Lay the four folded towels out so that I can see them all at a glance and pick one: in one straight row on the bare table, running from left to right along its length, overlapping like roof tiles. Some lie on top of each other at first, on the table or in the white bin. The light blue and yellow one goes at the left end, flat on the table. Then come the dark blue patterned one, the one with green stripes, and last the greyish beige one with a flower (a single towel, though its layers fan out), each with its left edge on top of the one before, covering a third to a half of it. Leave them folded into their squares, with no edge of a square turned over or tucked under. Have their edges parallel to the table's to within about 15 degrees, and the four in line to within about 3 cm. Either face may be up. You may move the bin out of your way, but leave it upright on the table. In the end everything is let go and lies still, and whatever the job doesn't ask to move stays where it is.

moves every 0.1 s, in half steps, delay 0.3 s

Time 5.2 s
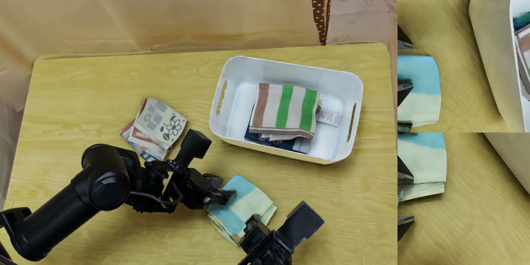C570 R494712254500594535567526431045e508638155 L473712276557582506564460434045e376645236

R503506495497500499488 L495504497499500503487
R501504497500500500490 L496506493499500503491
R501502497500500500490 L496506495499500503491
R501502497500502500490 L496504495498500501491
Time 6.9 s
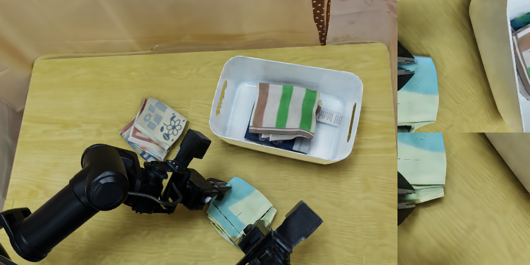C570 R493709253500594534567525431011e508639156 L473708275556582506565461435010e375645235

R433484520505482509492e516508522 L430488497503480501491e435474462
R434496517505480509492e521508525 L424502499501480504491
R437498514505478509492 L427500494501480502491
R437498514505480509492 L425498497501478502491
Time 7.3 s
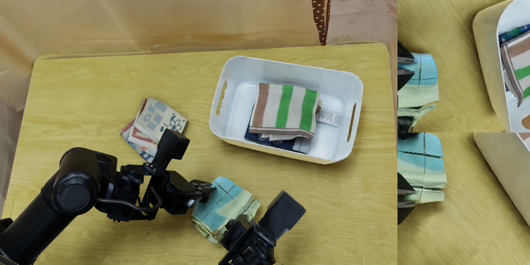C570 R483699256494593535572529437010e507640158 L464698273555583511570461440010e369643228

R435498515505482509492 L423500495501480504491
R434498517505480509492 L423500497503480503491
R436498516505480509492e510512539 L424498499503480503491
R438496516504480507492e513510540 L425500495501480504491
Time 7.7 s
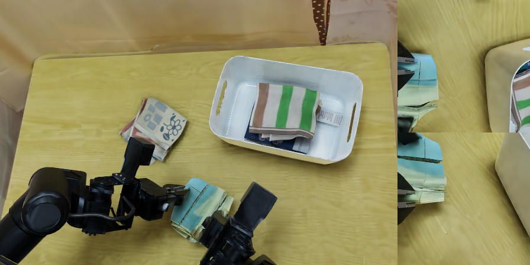C570 R470700259483592536578535449010e509642163 L449699272552583519579463451010e358636218

R438498516504480507492 L423500497501480504491
R434498517505480509492 L423500497501480504491
R436496516505480509492 L424498499503480503491
R438496516505480509492 L423498497503480503491
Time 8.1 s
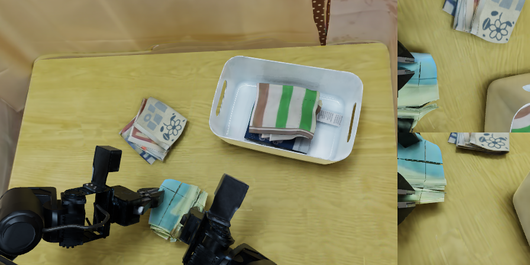C570 R457700261473589536583540461010e509644169 L435699272547584527585465462010e350627208

R436498516505480509492e508508550 L423498495501480504491
R436498516504482507492e509506554 L425498497501480504491e499456450
R440502515504480507492 L426502499503480503491e502458455
R438504516505480509492 L424506499503478503491
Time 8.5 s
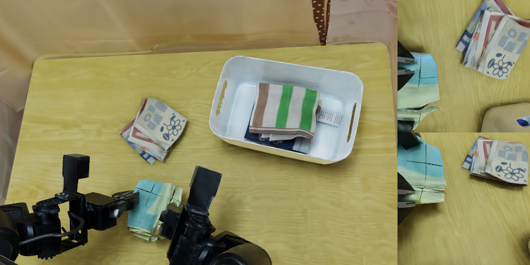C570 R444700264462586533585547475010e508646177 L420699271541585534591467474010e346617199

R450506514504484505492 L434508498501482504491
R470528510501492504492 L456532500501490504491
R485554505e513498527 L470554504
R496544499500498500492e520498523 L486542502
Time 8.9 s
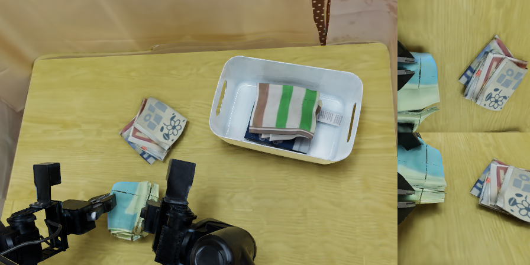C570 R432701266453583530585552488010e508647186 L405700270534585540594468487010e346609191

R508532499 L495528504
R510530505 L497528505e495510516
R509520501499502498509 L497518505502498499509e490506516
R507504502 L501506502
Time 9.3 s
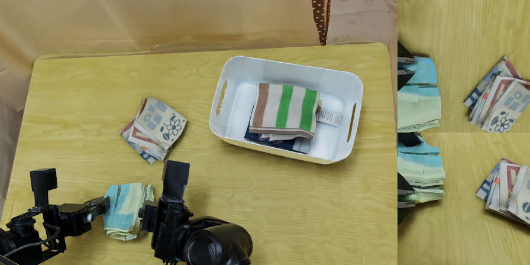C570 R428709266451582529584553491010e508647191 L399708270532586541595470490010e346610190

R507502502499500498514e518498511 L502500499500500500514
R504502501500500500506e521496514 L500498500499500498505
R506492500500500500513 L501486502499500498512
R506482498500500500509 L497476503500500500508
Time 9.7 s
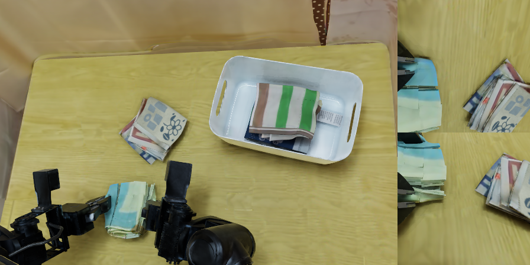C570 R429712267451582529584553491012e509647192 L399711270531585542595470490012e346611192

R510462499500500500524 L492452507502500499524
R514448498500500500520 L487432506502500499520
R509464501501500502512 L489454506503500501512
R502488499e513498502 L495484504
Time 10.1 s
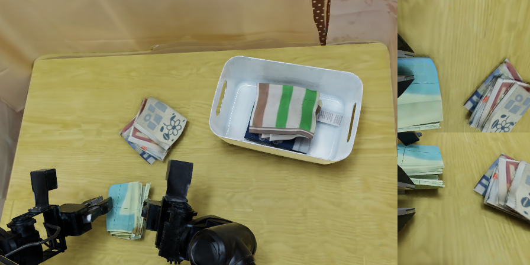C570 R430709267452583529584553491029e512646193 L398708270532585541595469490028e345609192

L501496502
L501496504
L501496504
L499496504
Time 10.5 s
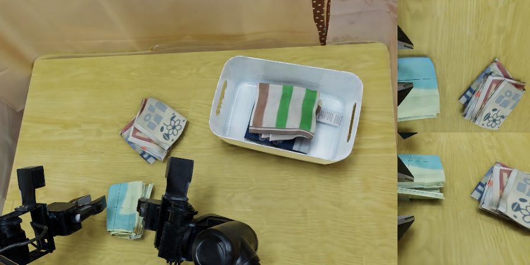C570 R431704267451582529584553491044e514646192 L397701270532585542595470490043e343604191

L499498504
hold
hold
hold
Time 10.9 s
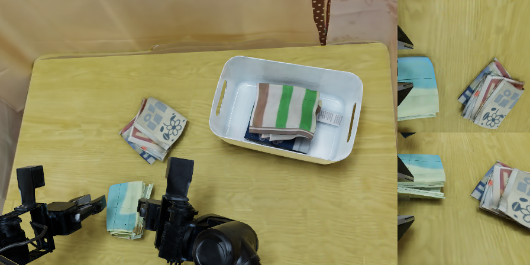C570 R431704267451582529584553491044e514646192 L397701270532585542595470490043e343604191

R482494497501502485509
R465488495503504470509
R443494493503500476510
R449514493500500481505
R473536496498500486500
R484544495498498494500e495498523
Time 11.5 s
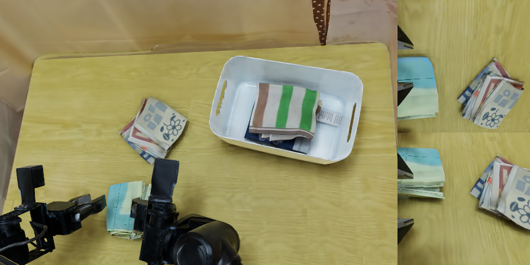C570 R429704267464588531591540490052e509647194 L397701271532585542595470490043e343604191

R510536497e521498519
R529522499
R538510500
R540504500
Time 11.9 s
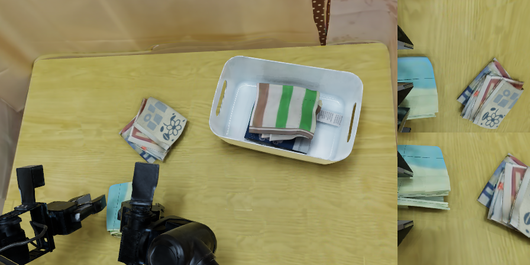C570 R424710266471591530594533489056e503647197 L397701271532585542595470490043e343604191

R540498500
R540492500
R526464502500502500489e532494502
R516440505500502500489e525496507
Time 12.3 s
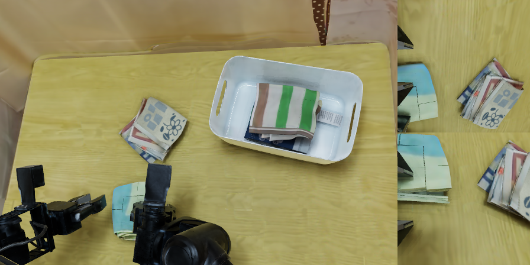C570 R430712265472591530594533490056e509646197 L397701271532585542595470490043e343604191

R504456507503498501492
R501486504
hold
hold
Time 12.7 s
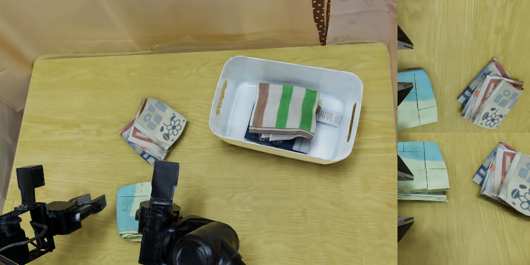C570 R435704265472591530594533489046e514646196 L397701271532585542595470490043e343604191

hold
hold
hold
hold
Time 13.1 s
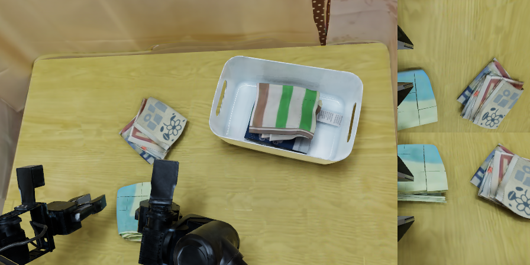C570 R435703266472591530594533490045e515645197 L397701271532585542595470490043e343604191

hold
R492510494
R484518488
R489524487
R497524490
R513518496
R525512494
R528510495
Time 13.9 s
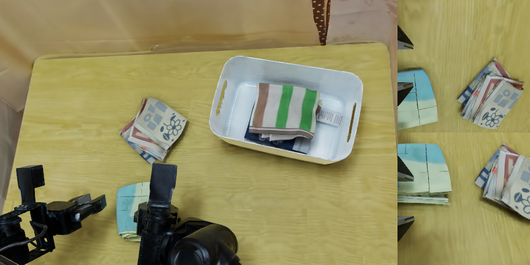C570 R433706265471591531594533490045e514646196 L397701271532585542595470490043e343604191

R527512498
R525506500
R528498502e527492504
R525472505e527492504
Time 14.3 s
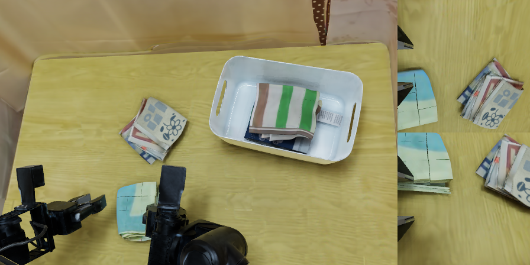C570 R438709264471591530594533490045e517645195 L397701271532585542595470490043e343604191

R523450505
R511464507
R506488506
hold
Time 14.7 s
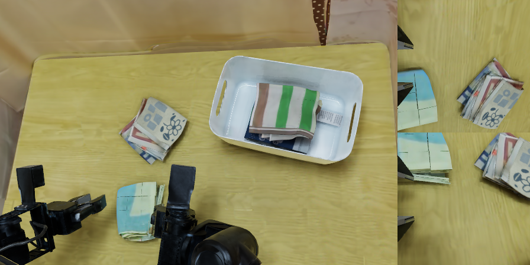C570 R442706263471591530594533490045e521644195 L397701271532585542595470490043e343604191

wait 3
R511492503 L522510489493496498500
R521484506 L540518481489490497500
R517488507 L537514484491492497500
R517488507 L530516488495496497500
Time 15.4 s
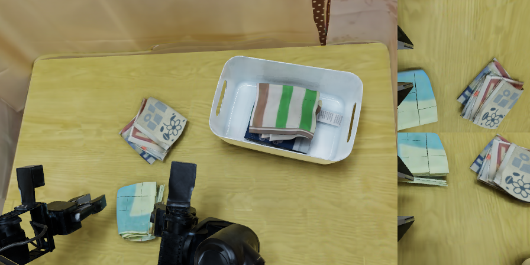C570 R444703264471591530594533490045e523643195 L397701270531585542595470491043e343605191

R516486505 L524522490495496497500
R520486508 L522522489493496498500e505518509
R512492505 L513512494e497508511
R509494503 L508512498
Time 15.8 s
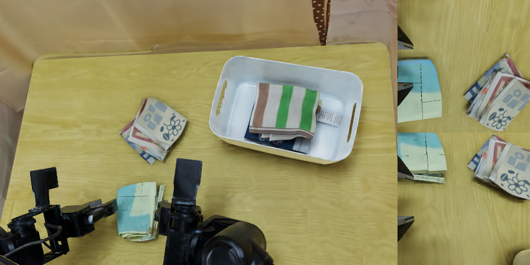C570 R447700265471591530594533490045e525643195 L403705268531587538595468497043e346609190

R507494502 L504514499
R509494503 L504514499
R509494503 L503512501
R508494504 L502512499
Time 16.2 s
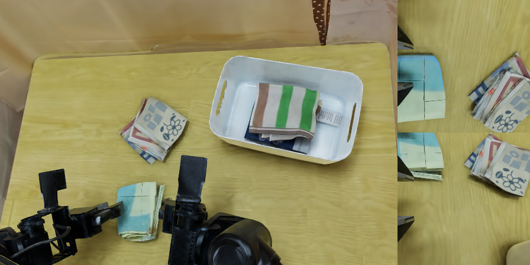C570 R449698266471591530594533490045e527642195 L406708267530588536595467500043e347612192

R507494502 L502512499e495502510
R507494502 L502512499e493502511
R505496503 L501510497
L501504497500500500460
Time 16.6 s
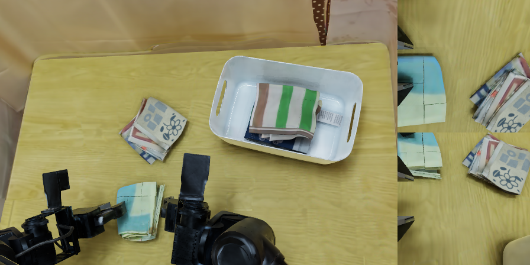C570 R451697266471591530594533490045e528642195 L406710267530588537595467500043e347613192

L501502497500500500460
L501502497500500500469
L501502497500500500489
L501502497500500500491
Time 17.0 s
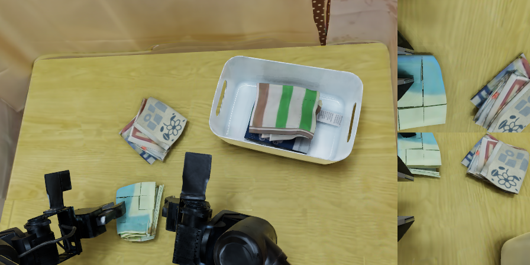C570 R452696267471591530594533490045e529641195 L406712267530588537594467500021e347613194

L501502497500500500491
L501502497500500500491
hold
hold
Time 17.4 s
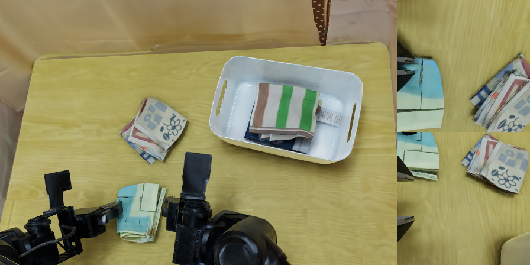C570 R452696267471591530594533490045e529641195 L406712267530588537594467500010e347613193

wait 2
L506474498
L510446499
L520430502500502500491
L527430504500504500491
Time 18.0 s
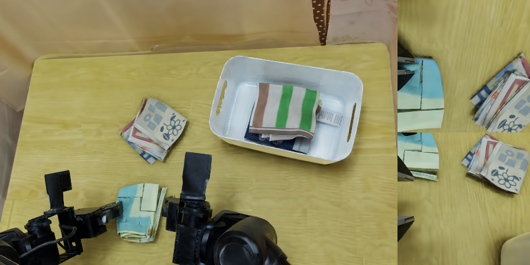C570 R452696267471591530594533490045e529641195 L406711267530588537595467500010e347613193

L540426506502508499491
L544426507502510499491
L546426506501508497491
L543428509504506499491
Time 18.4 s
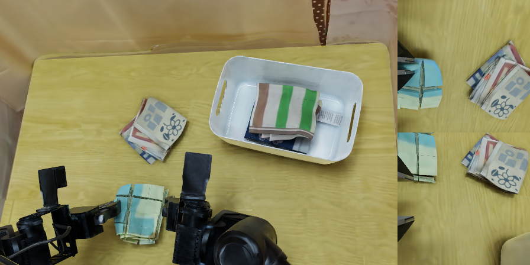C570 R452696267471591530594533490045e529641195 L411699266530588536595468498010e345610192

L532440509
L525452507
L499494504
L477530507
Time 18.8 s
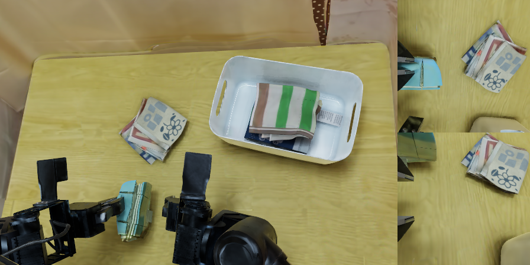C570 R452696267471591530594533490045e529641195 L419685267532588535595469494010e344611194

L456552506
L451556503
L465536503
L465536501
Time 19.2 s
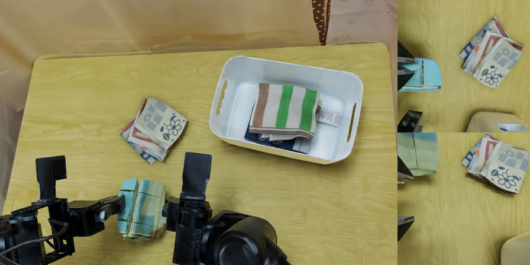C570 R452696267471591530594533490045e529641195 L418686267533587535594467493010e344610194

L459544505
L461540502
L461538504
L458540507
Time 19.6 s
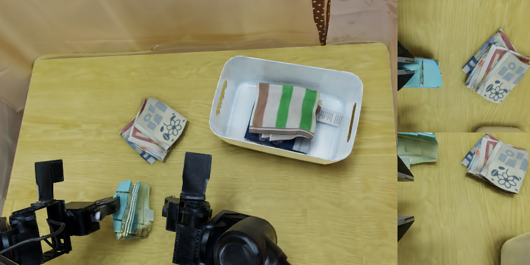C570 R452696267471591530594533490045e529641195 L411695268534587535594467493010e343609194

L464532505
L470524505
L470522505
L468520506
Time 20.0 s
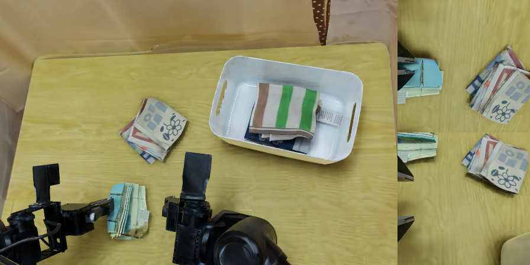C570 R452696267471591530594533490045e529641195 L404703268533588535594467493010e342608195

L474516504
L476514504
L476514504
L475514502
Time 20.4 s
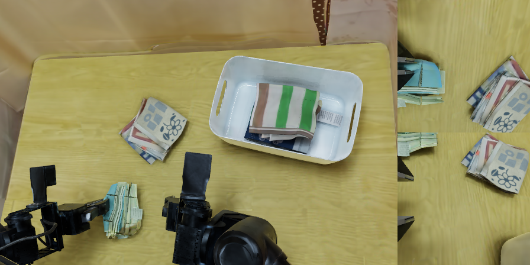C570 R452696267471591530594533490045e529641195 L400707268534587535594466493010e341608196

L475516500
L477516499
L478514497
L478514497
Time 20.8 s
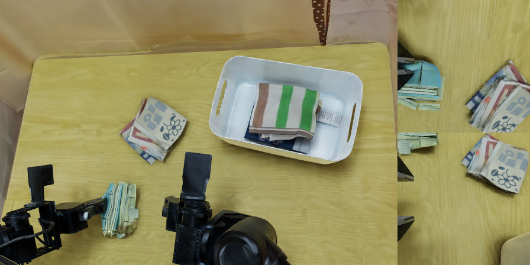C570 R452696267471591530594533490045e529641195 L398708269534587536594466493010e341608196

L480514496
L482512495
L482512495497500505491
L482510497
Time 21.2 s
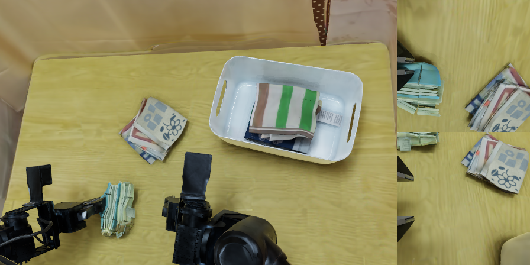C570 R452696267471591530594533490045e529641195 L396709270535587536593465493010e340608197

L484510497
L484510495
L484510495
L484510497
